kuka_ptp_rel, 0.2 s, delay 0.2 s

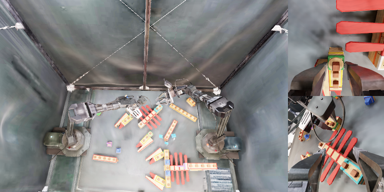R joints -61 19 24 82 67 -86, 268 -93 132, -27 89 -37, 77 -3 -64, 47. L joints 27 23 3 1 66 -19, 191 88 52, -2 4 -100, -72 -70 -1, 30. Camera -220 17 1235, 43 -1 -90, 2 -100 2

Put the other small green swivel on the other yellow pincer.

R: GRIP(47.6)
L: PTP_REL {A1 0.01, A2 -0.07, A3 0.21, A4 -0.10, A5 -0.21, A6 0.06}
L: GRIP(47.1)
